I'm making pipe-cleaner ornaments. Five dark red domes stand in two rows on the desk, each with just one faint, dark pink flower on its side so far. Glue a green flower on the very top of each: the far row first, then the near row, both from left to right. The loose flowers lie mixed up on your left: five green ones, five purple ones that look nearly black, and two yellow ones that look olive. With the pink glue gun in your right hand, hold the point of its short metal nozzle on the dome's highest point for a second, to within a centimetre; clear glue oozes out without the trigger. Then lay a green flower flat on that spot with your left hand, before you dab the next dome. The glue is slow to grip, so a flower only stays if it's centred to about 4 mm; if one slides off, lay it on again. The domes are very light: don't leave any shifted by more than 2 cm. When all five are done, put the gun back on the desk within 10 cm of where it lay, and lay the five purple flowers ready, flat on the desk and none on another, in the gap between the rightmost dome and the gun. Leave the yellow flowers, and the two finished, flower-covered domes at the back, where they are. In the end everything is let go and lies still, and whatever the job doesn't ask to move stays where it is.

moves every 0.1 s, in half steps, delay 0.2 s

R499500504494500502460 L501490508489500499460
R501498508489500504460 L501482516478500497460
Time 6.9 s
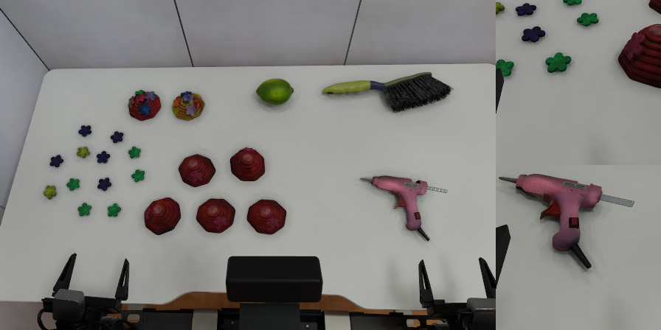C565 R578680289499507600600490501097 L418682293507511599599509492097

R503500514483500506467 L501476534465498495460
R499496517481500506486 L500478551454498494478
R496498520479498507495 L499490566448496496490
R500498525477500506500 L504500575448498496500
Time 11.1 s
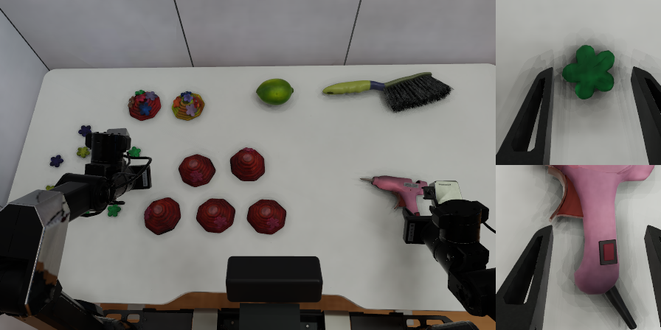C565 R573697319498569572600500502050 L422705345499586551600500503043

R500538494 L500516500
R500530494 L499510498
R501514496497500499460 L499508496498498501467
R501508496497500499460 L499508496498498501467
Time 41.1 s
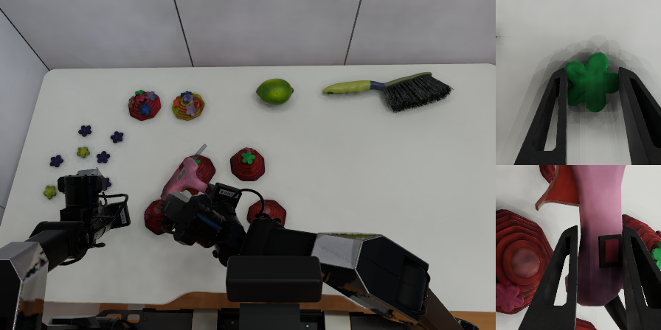C565 R466682325466558574547442567024 L411705323491587548598500519029

L499492504
L497492505
L499494503
L499496503
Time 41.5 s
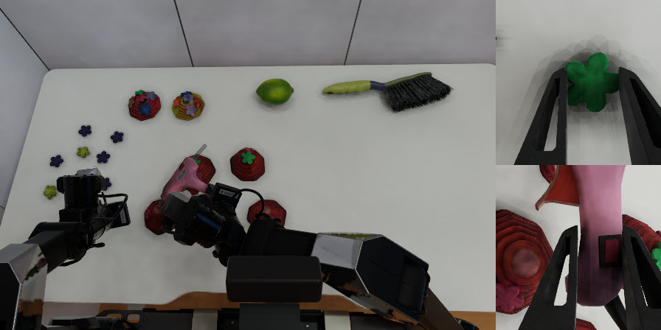C565 R466682325466558574547442567024 L411705323491587548598500518029

hold
hold
R500484500
R500468500
R514458497 L500490500500502500490
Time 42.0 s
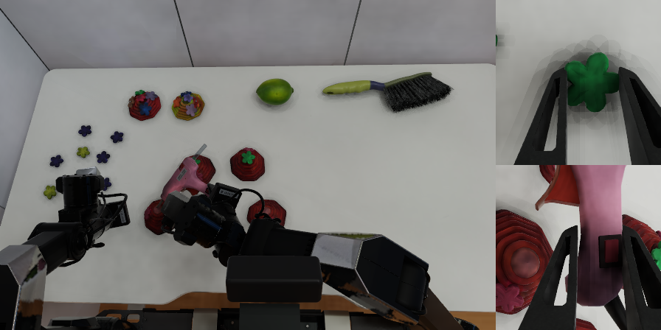C565 R467682325467558574546442567024 L411704324491587549598500518029

R525454498503504503490 L502478499500504500490
R547466495503506501490 L506470498502506499490
R563482492500506500490 L508466499502508499490
R571496493499506498490 L511466496502508499490
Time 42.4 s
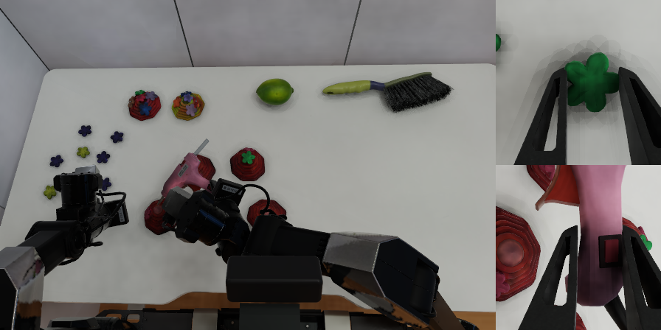C565 R470674324466557575548442566024 L411701324492587549599500516029

R571498498500506500490 L514466497502508499490
R559500499500506500490 L518468496502508499490
R546502499 L518468496503508501490
R534504499500504500490 L520470496503508501490
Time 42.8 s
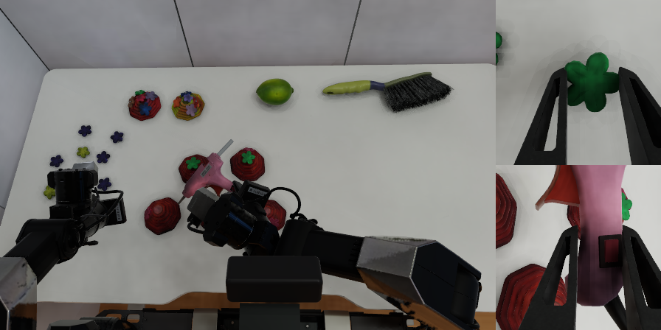C565 R483674323469558575549442565024 L413696323494587549599500512029

R529502499 L520470496502508499490
R527502498 L522472495500508500490
R527502499500504500490 L522472495500508500490
R525502500 L524476496502508499490
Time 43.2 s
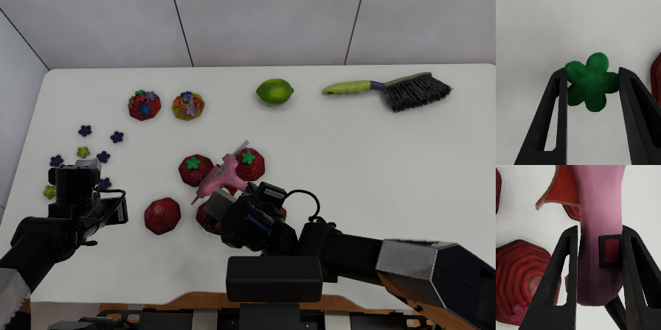C565 R488674322470558576550442564024 L416690322496587550600500507029

R525502500 L526478496502508499490
R525504500500504500490 L530488494500508500490
R525504500 L530494496500508500490
R520506502 L527506498500510500490
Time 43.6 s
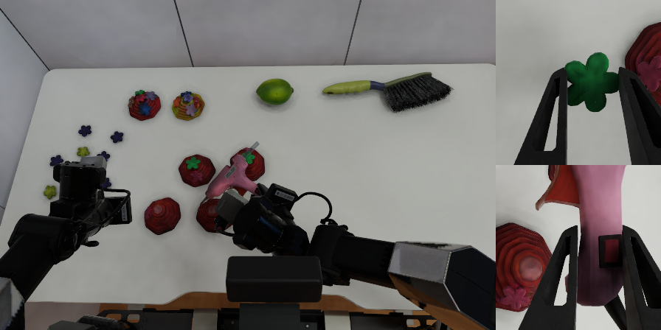C565 R492674322471558576551442564024 L421686321499586550600500502029

R513504502 L521512499500508500490
R507504502 L516516499498506501490
R507504502499502498490 L515516499498506501490
R507504502 L515516499498506501490
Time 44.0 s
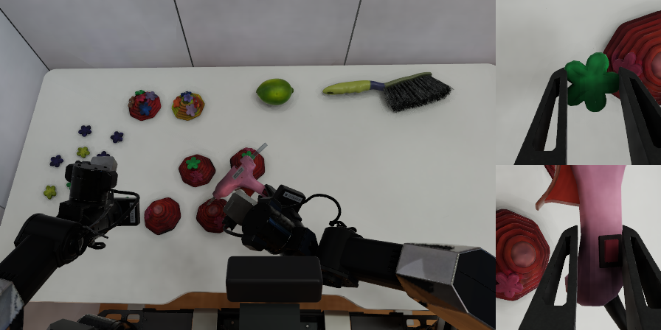C565 R495675322472558576552442563024 L425687321501586551600500497029

R507506502 L515516499498506501490
R509504501 L513516500498506501490
R507502502 L508512499
R503500501 L503508497
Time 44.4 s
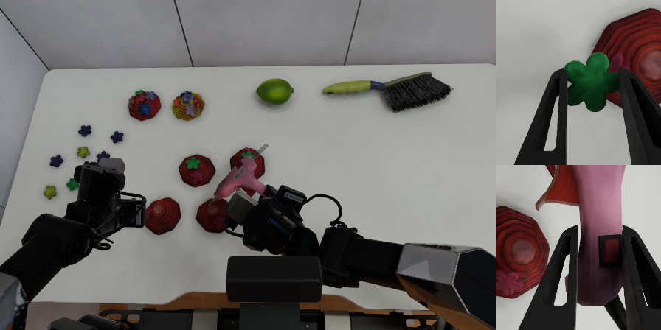C565 R496676322472558576552442563024 L428689322503586551600500493029

L501504497
L501504497
hold
hold
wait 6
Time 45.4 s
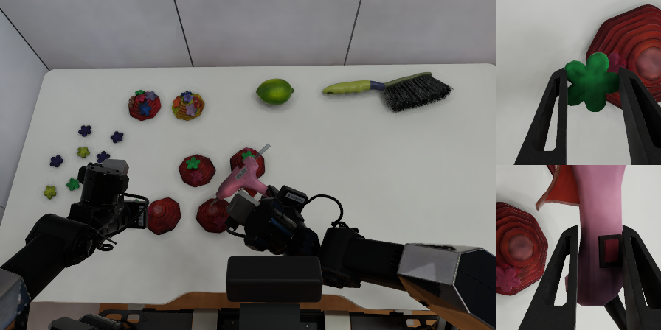C565 R496676322473558576552442563024 L428690321504586550600500493029

hold
L522506501500508500490
L541512503500518500490
L553520501498522501490
L552526499498522501490
L535526499498514501490
L516524497498506501490
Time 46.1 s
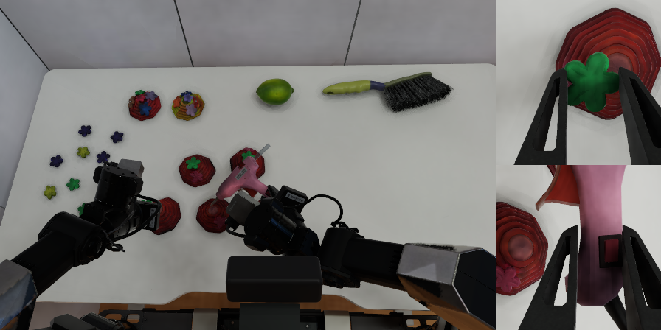C565 R496676322473558576552442563024 L437693322510586550598500481029

L503518497
L499512498
L500506500498500501515
L500502500500500500515
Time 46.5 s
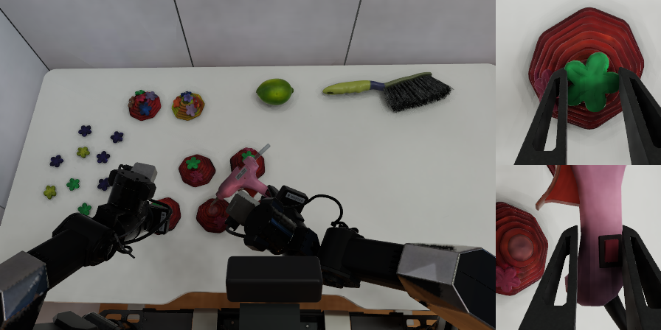C565 R496676322473558576552442563024 L439696321511586549597500478029

L500500500500500500512
hold
hold
hold
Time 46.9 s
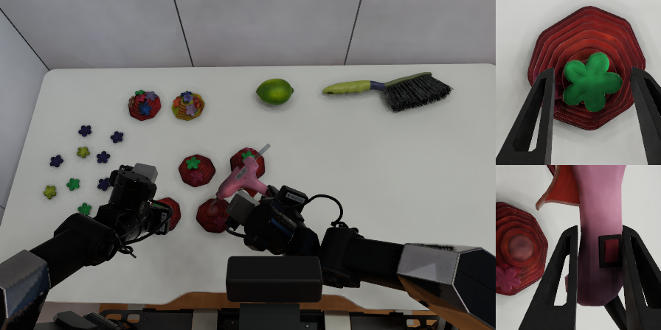C565 R496676322473558576552442563024 L439697321511586549597500478042

hold
L500484500
L500468500
L483458506502490499500
L466456507501482497500
L445470506502474499500
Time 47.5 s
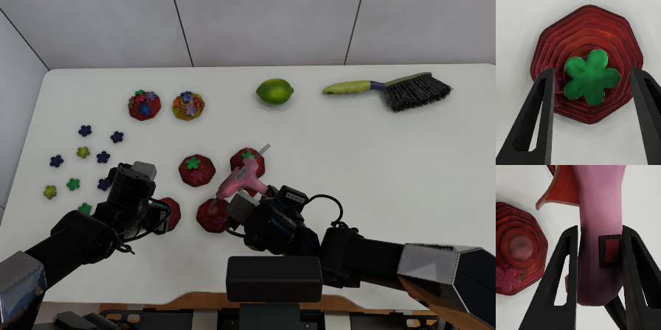C565 R496676322473558576552442563024 L438693321510587548598501479042

L435484507504472499500
L430494504502472499500
L430496504502472499500
L430498504500472500500
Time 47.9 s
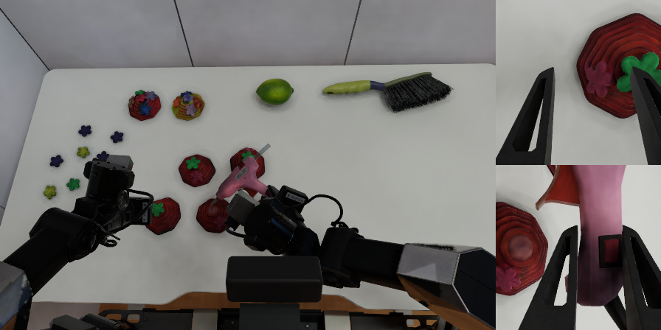C565 R496676322473558576552442563024 L427689323502586550600500496042

L429500502500472500500
L427504503500472500500
L429508502500472500500
L430516504500472500500
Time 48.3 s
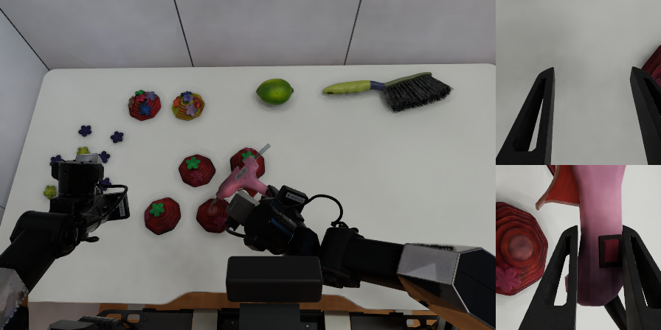C565 R496676322473558576552442563024 L413689323492586550599501514042

L436522504499474498500
L458520501497482499500
L466520499497486499500
L468518500498486501500
